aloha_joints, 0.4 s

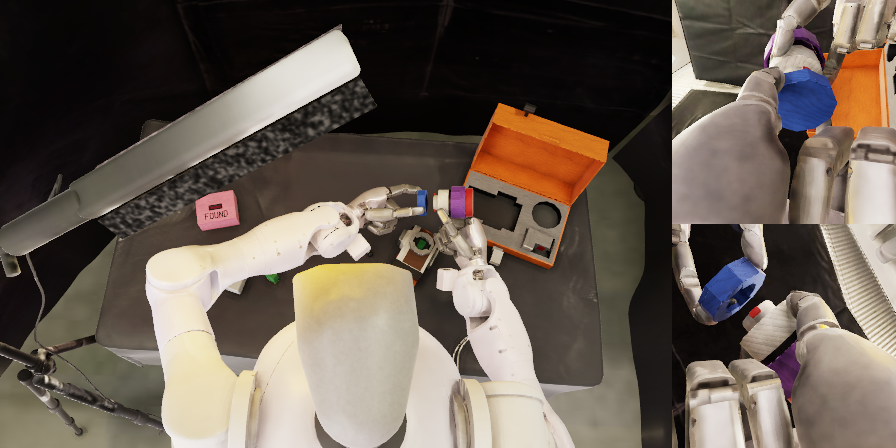R joints -5 -29 78 100 -39 -1 10, 449 -184 204, 48 73 49, -83 19 52, 51, tips -44 -73 200, -41 -136 198, -18 -80 97, 2 -80 89, 20 -86 80. L joints 66 -27 -2 83 -14 -7 1, 451 -138 192, -18 -98 10, 74 -21 -64, 54, tips -46 72 199, -44 139 199, -16 78 99, 5 79 94, 23 83 83. Camera 9 25 1272, 34 2 -94, 3 -100 -1
[1.156, -0.469, -0.035, 1.457, -0.242, -0.123, 0.011, 0.56, -0.046, 0.072, 0.199, -0.044, 0.139, 0.199, -0.016, 0.078, 0.099, 0.005, 0.079, 0.094, 0.023, 0.083, 0.083, -0.092, -0.511, 1.358, 1.751, -0.689, -0.024, 0.177, 0.54, -0.044, -0.073, 0.200, -0.041, -0.136, 0.198, -0.018, -0.080, 0.097, 0.002, -0.080, 0.089, 0.020, -0.086, 0.080]

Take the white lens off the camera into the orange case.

[1.164, -0.457, -0.036, 1.465, -0.247, -0.156, -0.003, 0.43, -0.046, 0.072, 0.199, -0.044, 0.139, 0.199, -0.016, 0.078, 0.099, 0.005, 0.079, 0.094, 0.023, 0.083, 0.083, -0.092, -0.511, 1.358, 1.751, -0.689, -0.024, 0.177, 0.45, -0.044, -0.073, 0.200, -0.041, -0.136, 0.198, -0.018, -0.080, 0.097, 0.002, -0.080, 0.089, 0.020, -0.086, 0.080]
